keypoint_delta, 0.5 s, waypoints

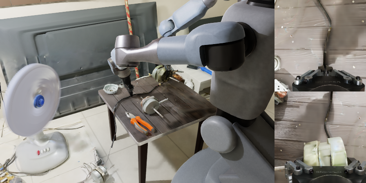R 152 691 1287, -6 100 -7, -55 3 83, 93. L -36 771 1193, 19 94 28, 50 15 -85, 6. Camera 1196, 0 53 85, 100 0 0

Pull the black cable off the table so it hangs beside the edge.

R498497501475501535521497468 L499500498496499507502500497
